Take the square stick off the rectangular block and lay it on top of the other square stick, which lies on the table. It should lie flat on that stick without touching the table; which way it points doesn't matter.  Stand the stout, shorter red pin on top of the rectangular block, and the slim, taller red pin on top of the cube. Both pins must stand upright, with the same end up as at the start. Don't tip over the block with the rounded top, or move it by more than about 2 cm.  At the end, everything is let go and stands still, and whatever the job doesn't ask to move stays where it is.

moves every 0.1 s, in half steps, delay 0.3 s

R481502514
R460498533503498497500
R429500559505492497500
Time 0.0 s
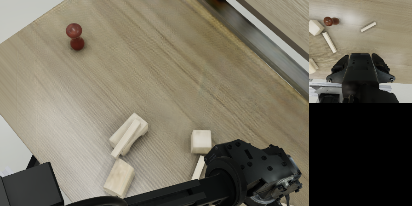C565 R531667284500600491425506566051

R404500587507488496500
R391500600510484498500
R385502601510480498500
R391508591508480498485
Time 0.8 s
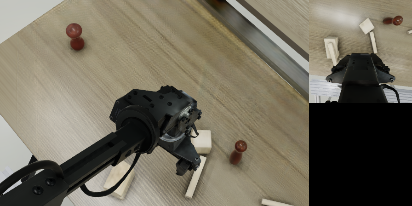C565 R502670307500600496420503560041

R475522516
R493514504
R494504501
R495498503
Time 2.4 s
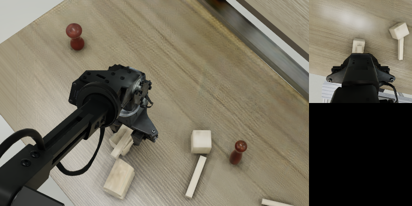C565 R490675317500600499416501554028

R500516500
R500514498
R498510498
R500508498
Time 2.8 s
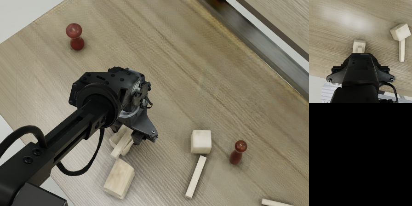C565 R490676318501600500416500555028

R500504498498500500490
R500502498498500500490
R500502498498500500495
hold
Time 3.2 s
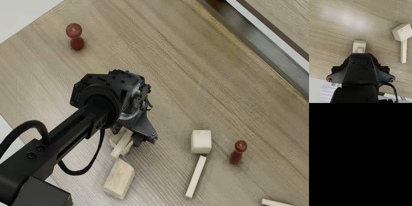C565 R490678318501600500416500555026

hold
hold
R500502498500500500481
R500502500500500500481
R500500500500500500491
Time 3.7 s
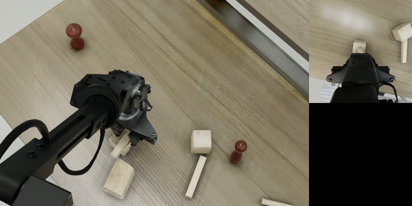C565 R490678318500600500416500555019

R500500500500500500491
R500500500500500500491
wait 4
R510482498
R520462498502500500491
R545462482
R565470469
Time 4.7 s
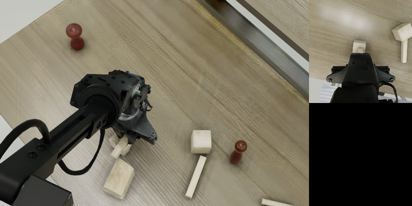C565 R490678317500600500416500555009

R586486454
R595496448500506500491
R592502451500508498491
R583504459503508495491
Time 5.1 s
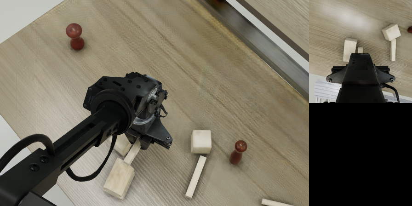C565 R496675313500600499414500551009

R557524463502506500491
R538540467498506502491
R520538479
R508530490
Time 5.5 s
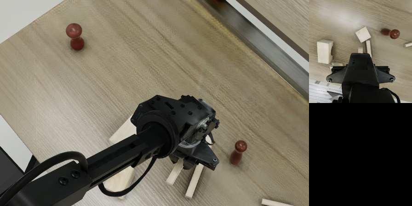C565 R511675305501600500414501552009

R505512497
R503504497
R505500497
R505500497
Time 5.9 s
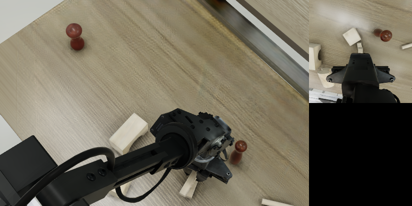C565 R515680303500600500415501553009

R503500497
R505500497
R503500497
hold
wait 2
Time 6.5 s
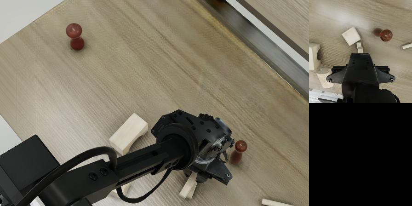C565 R516681303500600500415501553009

R500504500
R502508500
R502510500
R500510500
R498510500
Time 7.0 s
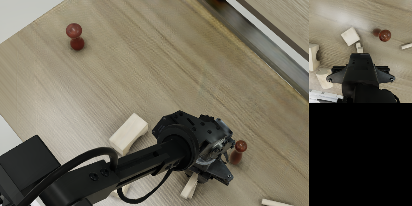C565 R516681303501600500415501553009

R498510500
R498506500
hold
hold
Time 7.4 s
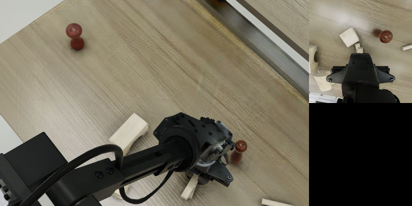C565 R516683303501600500415501553009

hold
R500504500
R500506500
R500504500
R500500500
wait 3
R500502500500500500517
R500500500500500500517
R500500500500500500513
hold
hold
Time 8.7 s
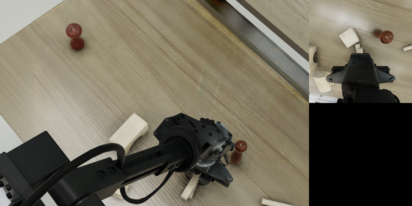C565 R516684303501600500415501553018

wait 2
R502466502
R505436503
R514418507502500498511
R526408515503500495511
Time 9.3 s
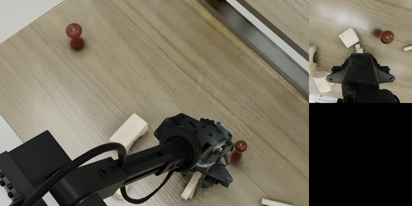C565 R516684302500600499415500553025

R542430522502500498510
R557456524500500500505
R565480527
R565496527
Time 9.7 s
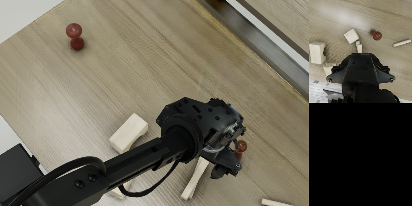C565 R518670304499600499415500553036

R538516514
R510532500498500500500
R502520498
R500508498
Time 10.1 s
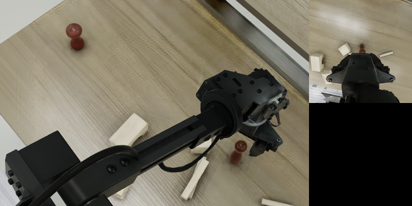C565 R531664310501600500415501553039

hold
hold
R502514500
R502528500
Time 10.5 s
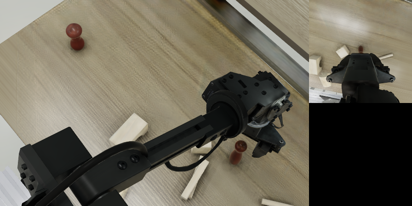C565 R531667310501600500415500553039

R500536498
R497536497
R497526497
R500514498
R502508500500500500486
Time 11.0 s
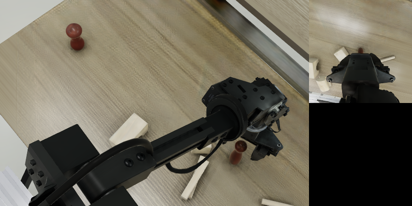C565 R532672310501600500415501553039

R502504500500500500486
R500502498500500500492
hold
hold
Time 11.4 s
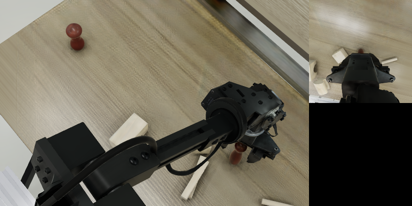C565 R531675310501600500415501553031

hold
R502500500500500500473
R502500500500500500473
R500498500500500500483
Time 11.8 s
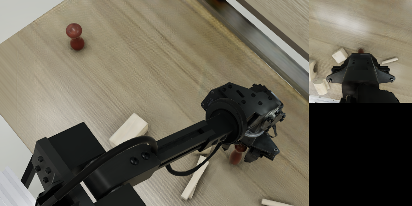C565 R531675310501600500415501553026

R500500500500500500483
R500500500500500500483
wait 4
R499474504
R496448509500498500490
R484434512
R479426517503502497490
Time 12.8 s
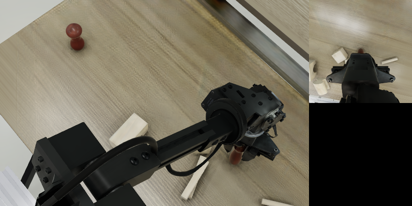C565 R531675310501600500415501553017

R459448517502504498490
R442470525498500500490
R440488534500496500490
R442506533502496498490
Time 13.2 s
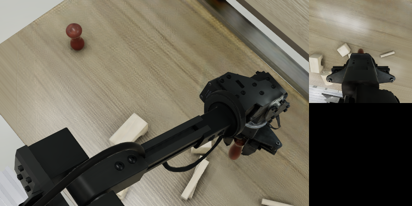C565 R529665310500600500417500555017

R464518520
R484524510498496500490
R493514504
R495506503
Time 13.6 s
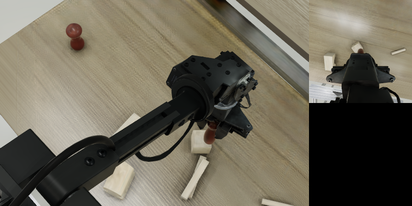C565 R520664315499600500417500556017

R497502503
R497502503
R495502503
R495502503
R497500503
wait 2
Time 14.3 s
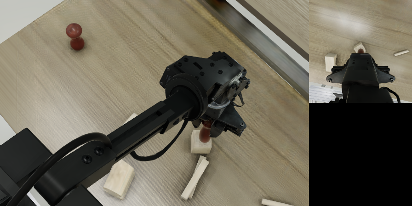C565 R519665316500600500417500555017

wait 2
R500504500
R502508500
R502510500
R500510498
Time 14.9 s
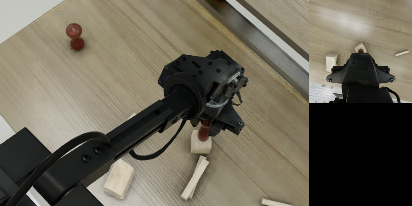C565 R518665316500600500417500555017

R500510498
R502510500
R500506500
hold
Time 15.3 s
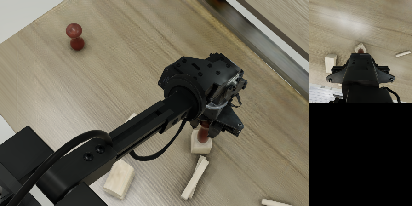C565 R518667316500600500417500555017

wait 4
R502502500500500500518
R500502500500500500518
R500502498500500500514
hold
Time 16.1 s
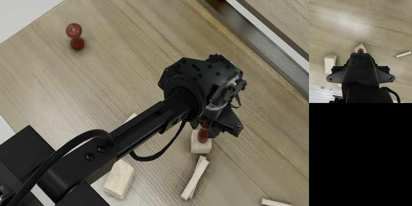C565 R518668316500600500417500555019

hold
R502496502
hold
R500468502502498500500
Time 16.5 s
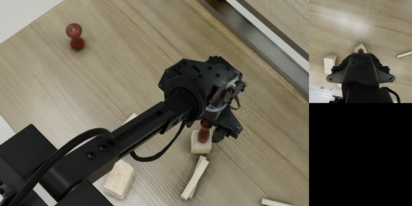C565 R518669316500600500417500555034

R501436504
R490434510500492500500
R484434520503486495500
R461466535500482500508
R447492548498482500508
R424510572500482500510
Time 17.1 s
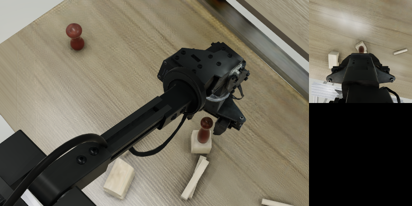C565 R517660317499600499416500554034

R405516590503478497507
R391522600502474498506
R387524599500474498500
R386526595496474501500
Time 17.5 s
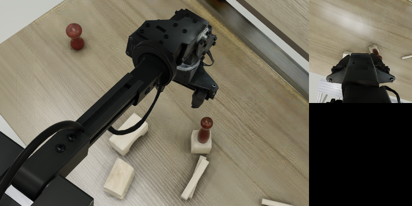C565 R506658327500600501411499545045

R384526589494476501500
R397526580494478499500
R403528570496480499500
R419530559496486499500
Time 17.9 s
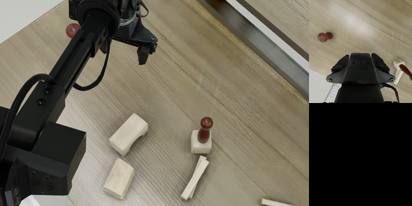C565 R486662347500600502405499532049

R432532552496490499500
R459536527498492498500
R483538506
R498522498
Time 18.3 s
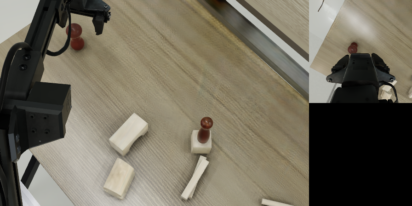C565 R469667361500600501403499523049

R502508500
R502504500
hold
hold
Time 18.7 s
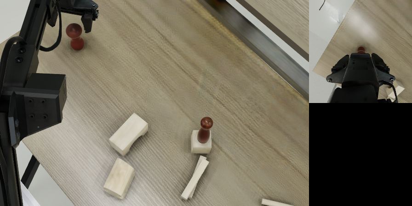C565 R466671364500600500402500520049

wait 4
R500514500
R500526498
R505534497498502500500
R512534497
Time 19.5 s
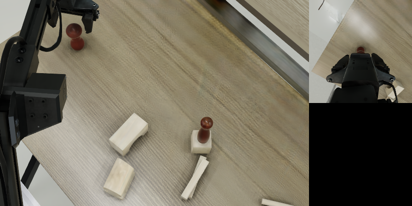C565 R466671364500600500402500520049

R510526498
R506516499
R502506500500502500486
R502502500500502500486
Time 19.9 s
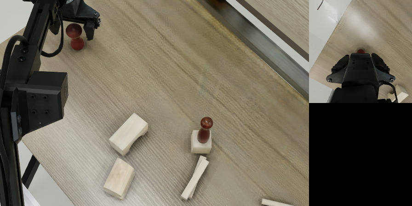C565 R466677364500600500402500520049

R502500500500502500492
hold
hold
hold
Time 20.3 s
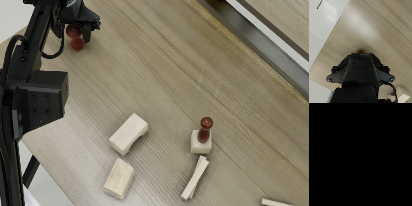C565 R466679364500600500402500520037

R502500500500500500464
R502500500500500500464
R502500500500500500474
R502500500500500500474
R502500500500500500474
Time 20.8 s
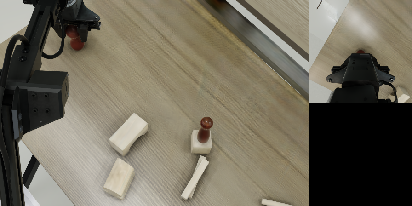C565 R466679364500600500402500520026

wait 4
R503480493500498500490
R506462482498496500490
R520454461500496500490
R534450448504498499490
R550452421504498499490
R563458404
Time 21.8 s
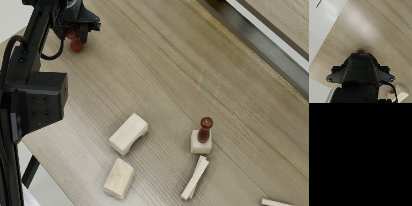C565 R466677361500600499402501519026

R566466398504500499490
R564470400
R556478410502500500490
R552482419
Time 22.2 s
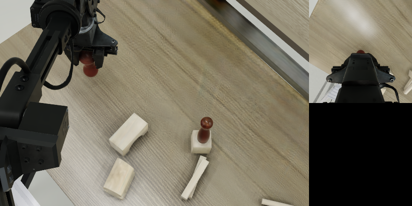C565 R475670344500600498401500515026

R544490431
R541496436504502499490
R525508464
R512518487500504500490
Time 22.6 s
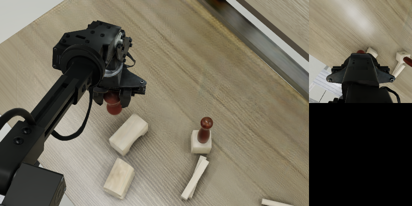C565 R485668326500600498401500513026

R502512500
hold
hold
hold
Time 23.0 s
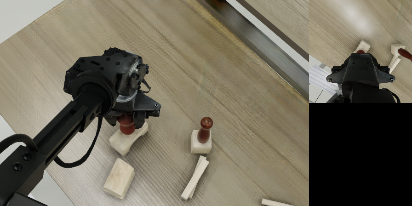C565 R489669320500600500401500514026

R500504500
R500508500
R500510500
R500510500
R500510500
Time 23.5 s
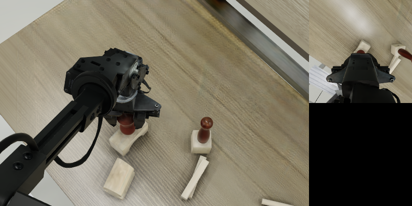C565 R489669320500600500401500514026

R500510500
R500506500
hold
hold
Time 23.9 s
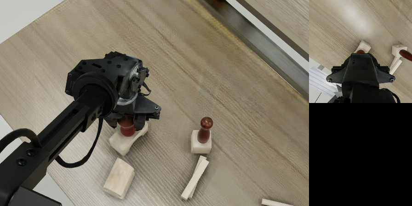C565 R489671320500600500401500514026

hold
R500500500500500500518
R500500500500500500518
R500502500500500500515
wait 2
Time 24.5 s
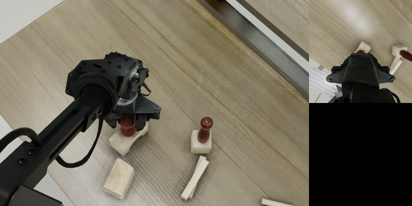C565 R489672320501600500401500514034

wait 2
R500490500
R500482500
R500468500
R500456498
R500446502
R501446504
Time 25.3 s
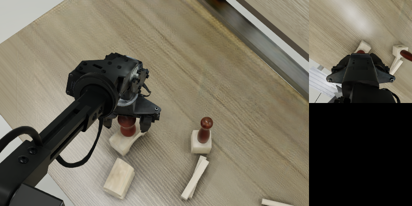C565 R489672319500600499401500514043

R503456503
R500468502
R500482500
R500490502
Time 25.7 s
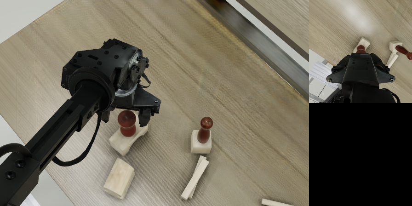C565 R489663319500600498401500514043

R498492500
R500494500
R500494500
R498494500
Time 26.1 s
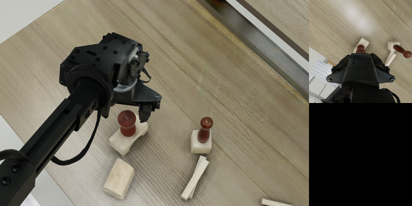C565 R489661319500600499401500514043

R498496500
hold
hold
hold
hold
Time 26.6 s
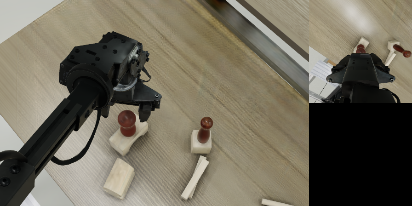C565 R489660319500600499401500514043

hold
hold
hold
hold
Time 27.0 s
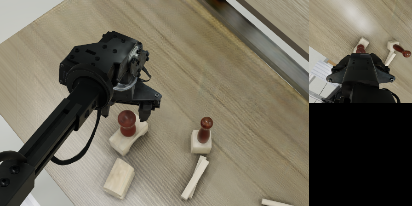C565 R489660319500600499401500514043

hold
hold
hold
hold
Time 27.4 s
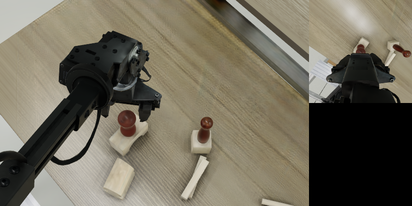C565 R489660319500600499401500514043

hold
hold
hold
hold
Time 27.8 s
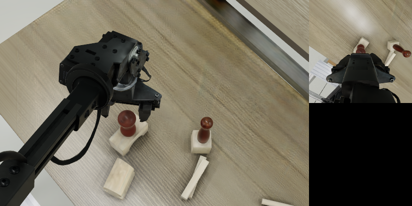C565 R489660319500600499401500514043

done
